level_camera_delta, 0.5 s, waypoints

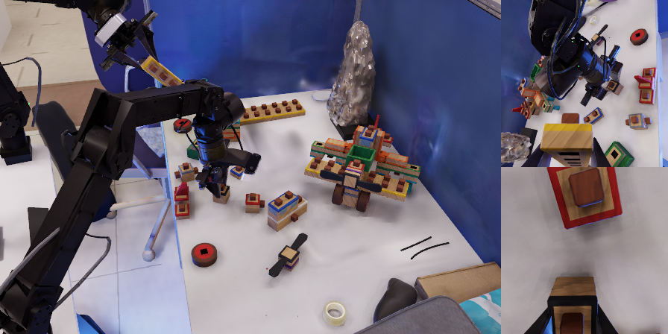R -67 708 800, 13 99 -3, -29 0 -96, 31. L -217 464 933, 67 45 -59, -70 63 -32, 31. Camera 740, 0 63 78, 100 0 0

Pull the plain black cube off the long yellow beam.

R502500496498501499469 L500500500500500500469
